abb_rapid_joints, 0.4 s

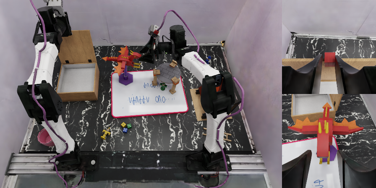R joints 19 119 98 -1 -62 -19, 465 5 238, 13 97 -19, 99 -13 1, 47. L joints 7 110 109 -20 3 1, 569 365 314, 94 5 -35, 6 -100 1, 24. Camera -168 12 930, 51 -1 -86, 0 -100 1
T_ROB_R: MoveAbsJ [19.0,118.7,98.2,-0.8,-62.3,-19.1], vmax, fine, tool0;
T_ROB_R: g_MoveTo 46.9;
T_ROB_L: MoveAbsJ [6.6,109.8,109.1,-19.5,3.1,1.2], vmax, fine, tool0;
T_ROB_L: g_MoveTo 23.5;

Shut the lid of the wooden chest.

T_ROB_R: g_MoveTo 47.5;
T_ROB_L: MoveAbsJ [6.5,109.6,108.4,-19.2,3.2,1.2], vmax, fine, tool0;
T_ROB_L: g_MoveTo 12.0;
